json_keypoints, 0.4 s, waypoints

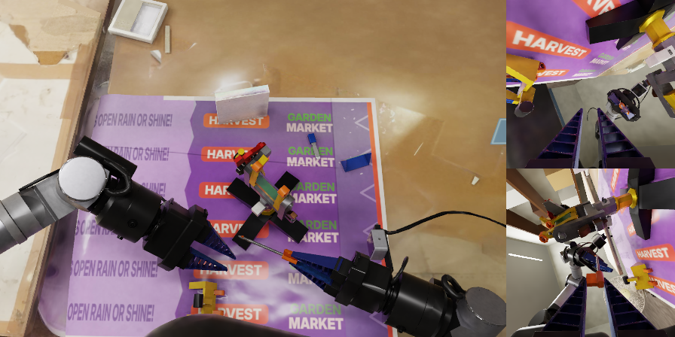R 264 -55 150, 25 96 -10, -30 -2 -95, 27. L 239 63 116, -16 -84 -51, 82 -40 40, 25. Camera 153 -4 862, 34 7 -94, 21 -98 0
{"right": {"points": [233.3, -170.5, 161.6, 270.9, -54.6, 171.9, 256.8, -55.4, 127.6]}, "left": {"points": [258.3, 164.3, 177.6, 257.7, 54.1, 125.0, 220.8, 72.0, 107.0]}}

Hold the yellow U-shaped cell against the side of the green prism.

{"right": {"points": [225.7, -198.5, 174.3, 273.7, -88.0, 176.9, 261.3, -84.1, 161.7]}, "left": {"points": [259.7, 172.3, 173.4, 241.3, 68.6, 111.5, 212.0, 96.7, 90.1]}}
